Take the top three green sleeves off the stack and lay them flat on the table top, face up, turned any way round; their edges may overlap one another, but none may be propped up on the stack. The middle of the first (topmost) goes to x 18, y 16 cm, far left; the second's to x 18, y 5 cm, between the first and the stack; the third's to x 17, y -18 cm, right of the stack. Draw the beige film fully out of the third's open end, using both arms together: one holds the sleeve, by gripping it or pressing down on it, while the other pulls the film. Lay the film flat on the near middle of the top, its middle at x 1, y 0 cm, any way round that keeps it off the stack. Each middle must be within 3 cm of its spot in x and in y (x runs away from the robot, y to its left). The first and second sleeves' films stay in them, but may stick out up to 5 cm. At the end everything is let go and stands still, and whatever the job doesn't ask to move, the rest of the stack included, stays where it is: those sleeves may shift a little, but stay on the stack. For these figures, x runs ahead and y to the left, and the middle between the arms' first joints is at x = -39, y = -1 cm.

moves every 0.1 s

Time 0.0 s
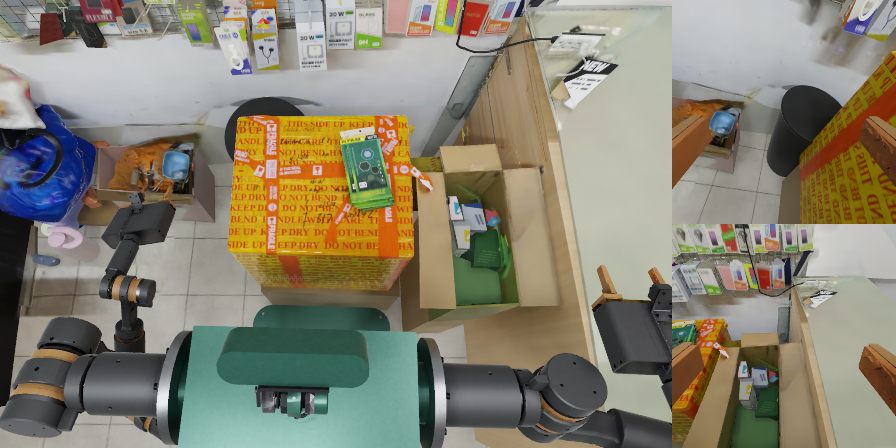C571 R616666285503535594600501496072e671688199 L391753353506542591596473506072e389772228

R499500500e500499499
R498499501499500501500e499496496 L500502499
R495499503497499503500e497491492 L500502499
R492498505496499505500e496486489
R490497506495499507500e494480486
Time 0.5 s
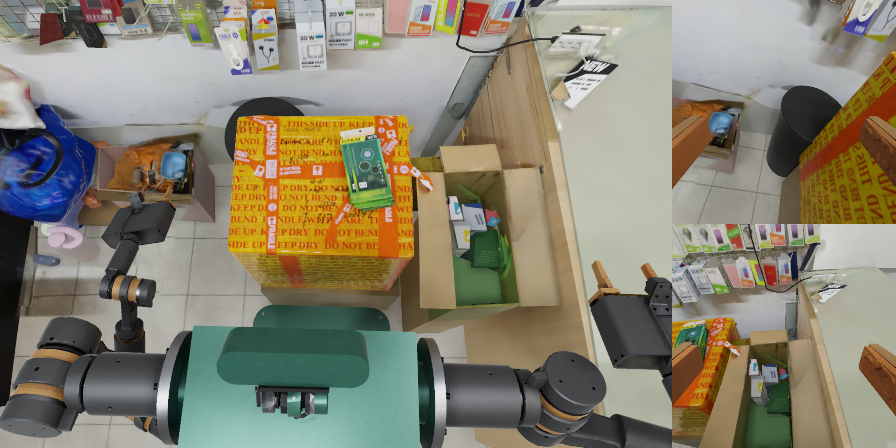C571 R613665287499539592600508498072e669682195 L391753353506542591596473506072e389772228

R488497508494499508500e492475484
R487495512493499509500e490468484
R485494515492499511500e488461485
R484493519492500512500e486456487
R484493523492501512500e483449491
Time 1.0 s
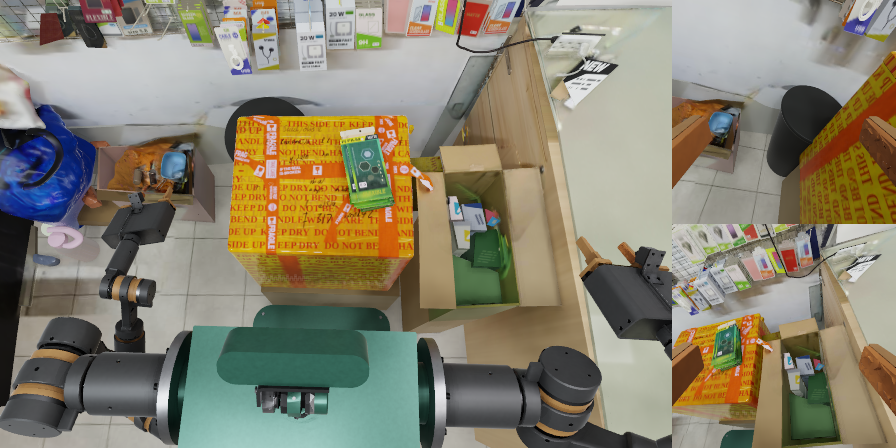C571 R604661295487548587595530497072e663663188 L391753353506542591596473506072e389772228

R483494528491502513500e481444497
R483494533491503513500e478439504
R483495538492504513500e475437512
R482496544493504513500e473437520
R482501549493504512500e471437530
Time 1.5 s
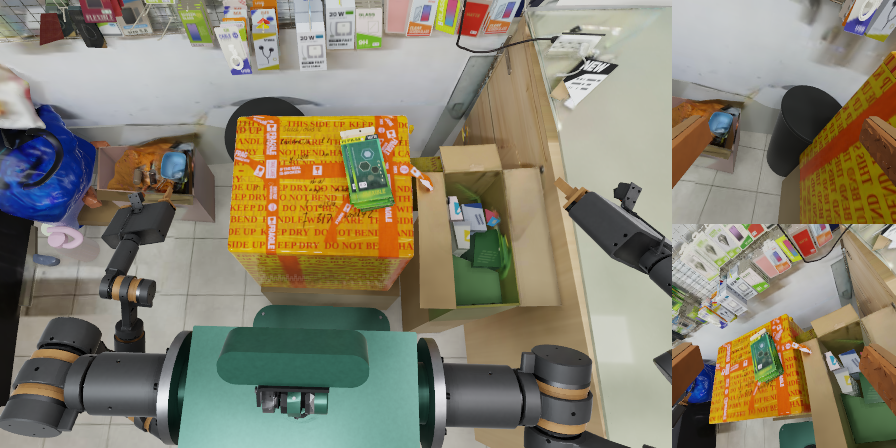C571 R594657317477554581583555487072e650631194 L391753353506542591596473506072e389772228

R482506553493504511500e469439540
R481510556493504511500e466443549
R479515558494504511500e464449558
R477522560495504510500e463457565
R475529559495503509500e462466571
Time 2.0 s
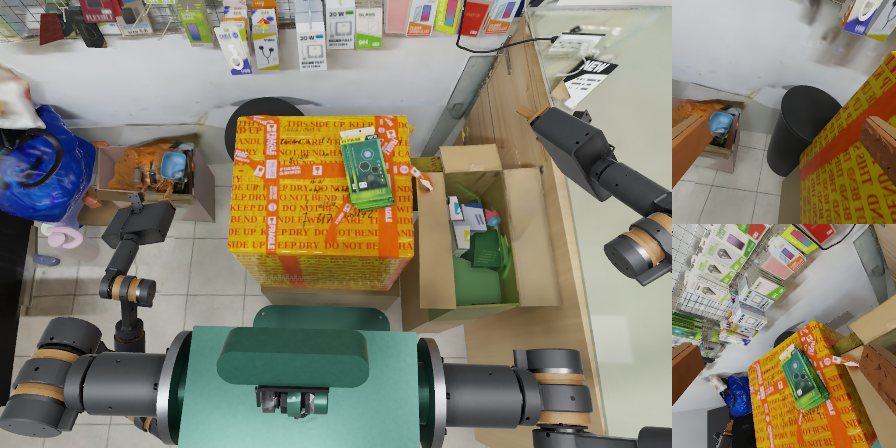C571 R583663350471554579566571476072e632604224 L391753353506542591596473506072e389772228

R473535556495502508500e461475575
R470540553496501508500e461485577
R466545549497500508500e461495577
R463549544497499509500e460504576
R461552537497498509500e460512572
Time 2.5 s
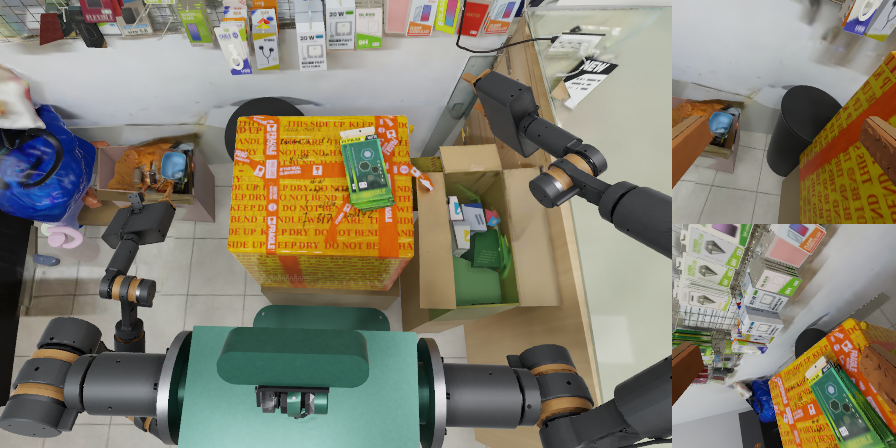C571 R567683378462550577551582472072e612599265 L391753353506542591596473506072e389772228

R459554529496497508500e463520567
R458553522496496508500e465525561
R458552517497496508500e466529555
R460551510497496508500e469532548
R462547504497496508500e472532541
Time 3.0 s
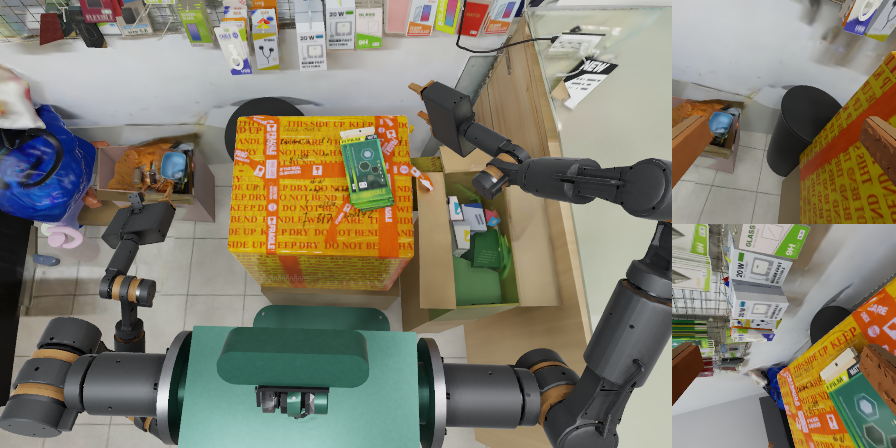C571 R545709390449545573538588472072e594613295 L391753353506542591596473506072e389772228

R464542500497497508500e475531534
R467536497497497507500e479529528
R473531495497497506500e482525522
R478524495498497505500e486521516
R485518496498498503500e490515511
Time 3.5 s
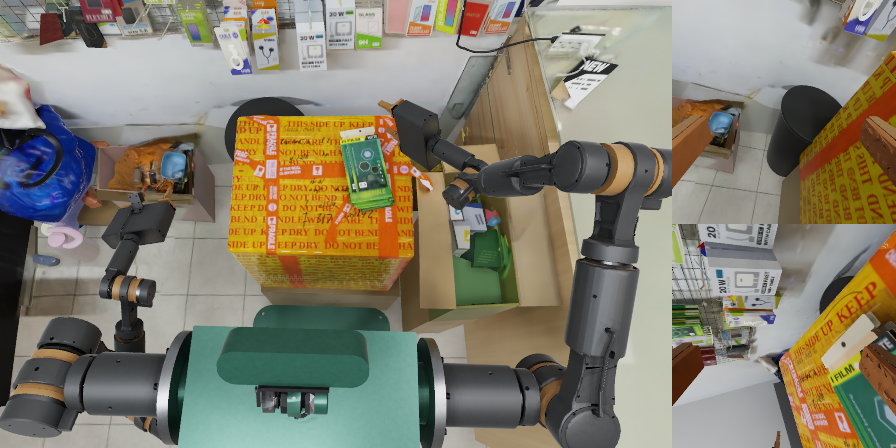C571 R530725390440541569528591470072e585626308 L391753353506542591596473506072e389772228

R491510497e495509506
R496505498e499504503
R499502498
R499501498
R499500499
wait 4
R496503502499496499500 L503496500498502497500
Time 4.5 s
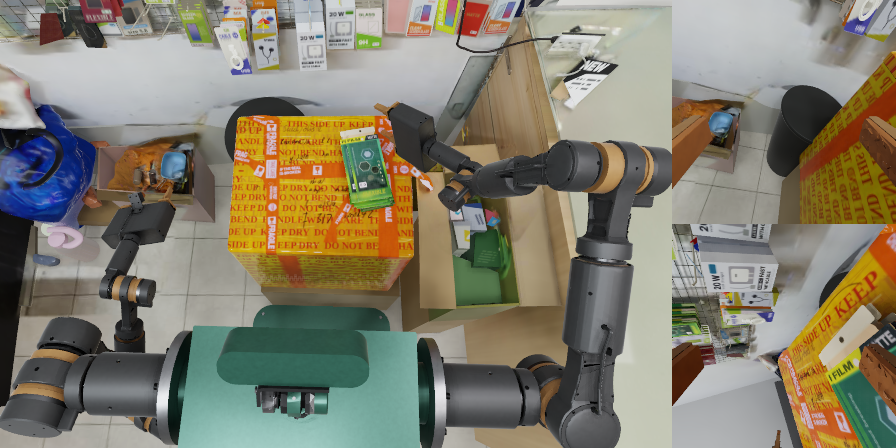C571 R528727389438541567528591470072e584628310 L391753353507543590596472506072e388772229

R492505504498493497500 L506492500496503493500
R492505505498493497500 L506487502496504493500
R491504505498492497500 L506487502496504493500
R492505506498492496500 L505487502496503493500
R492505506498492496500 L506488502496504493500
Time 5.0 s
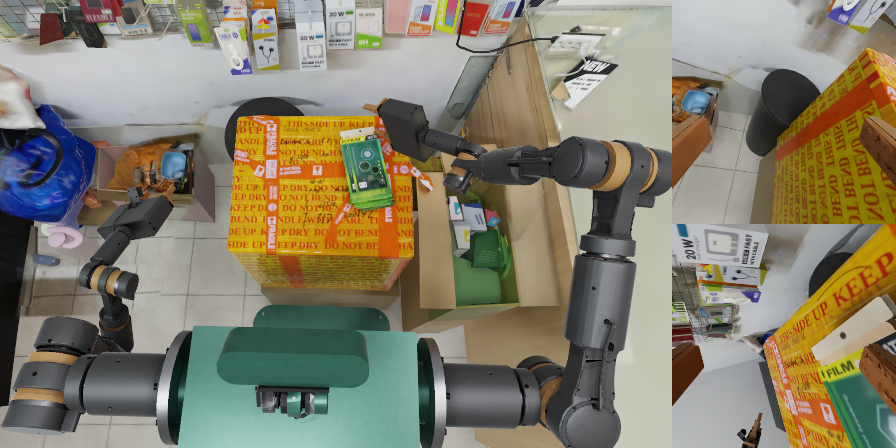C571 R523730391432549555539587471072e588631312 L395748353520550584591459502072e381772243

R492505505498492497500 L506487502497504493500
R493505505498493497500 L505487501496503493500
R492505505498493496500 L506488501496504493500
R492505505498492496500 L505488502497504493500
R496503504499496498500 L501493502498501496500
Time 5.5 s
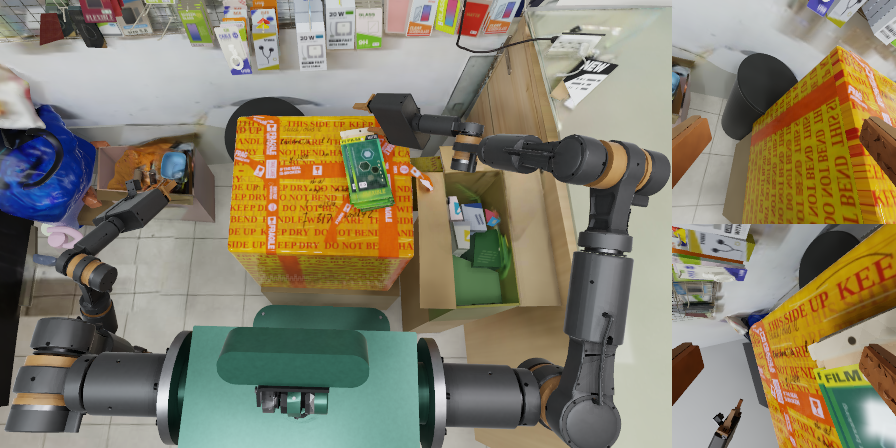C571 R519732394428555543548583474072e590635315 L398743353533553578585447500072e373770255

R496503504499496498500 L502493502498501497500
R494504503498494497500 L505492500497503495500
R495503503499495498500 L503492501498503496500
R495503503499496498500 L502494501498502496500
R495504503499496497500 L503493501497502496500
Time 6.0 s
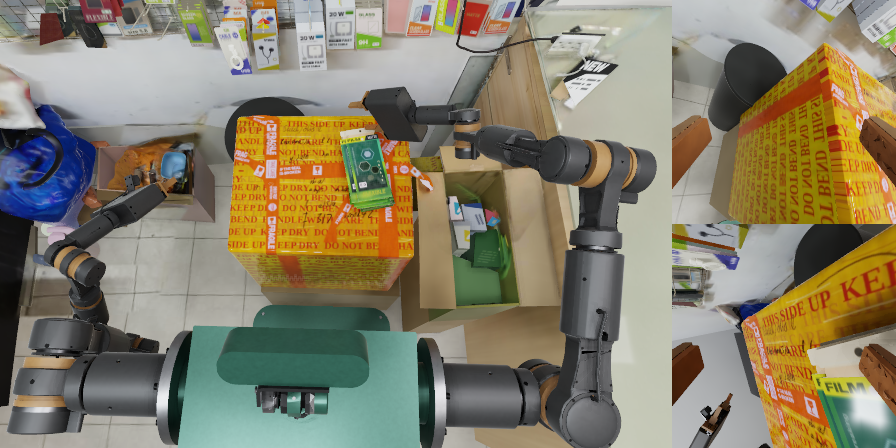C571 R516734396427559535554581476072e587639317 L401739353541554573580441499072e370768261

R495503502499496498500 L503494501497502496500
R497503502499496499500 L502494501499501497500
R497503502499497498500 L502496501499501497500
R497502502499497498500 L503496501498501497500
R497501502499497499500 L501496501498501498500
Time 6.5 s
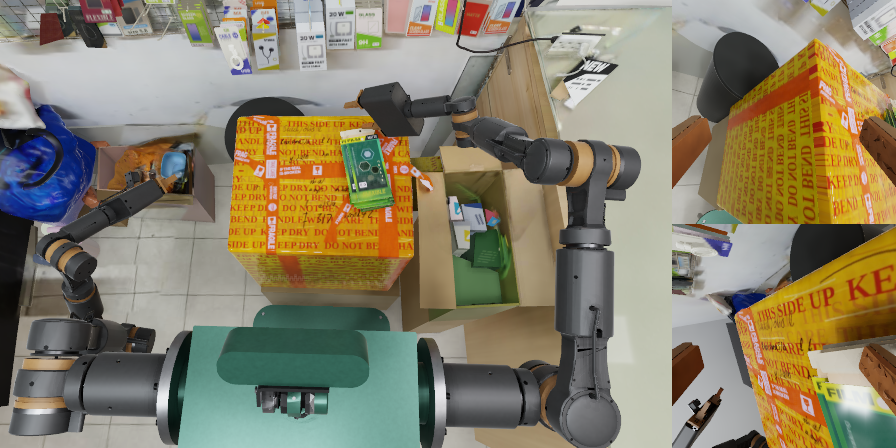C571 R514735396427562528558578478072e583642318 L402737353546555570577436500072e367766266

R497502503500498499500 L502495501499501498500
R497502502500498499500 L501496500499501498500e503499507
R498502501499498499500 L501497500499501498500
L501498501
R499502500 L501498500499501499500
